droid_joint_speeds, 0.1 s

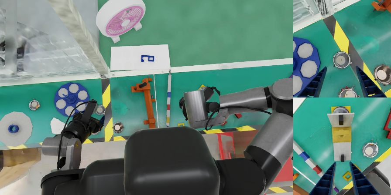R joints -67 -62 95 -129 133 -75 -130, 239 -198 73, 12 -12 -98, -69 -72 0, 30. L joints 26 21 -3 -128 -146 -60 -64, 259 219 44, 50 -27 -82, -48 -88 0, 65. Camera 129 3 1147, 17 -1 -99, -8 -100 0

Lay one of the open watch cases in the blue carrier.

[0.00, 0.00, 0.00, 0.00, 0.00, 0.00, 0.00, 0.70, -0.15, -0.07, -0.08, 0.26, -0.08, 0.10, 0.05, 0.35]
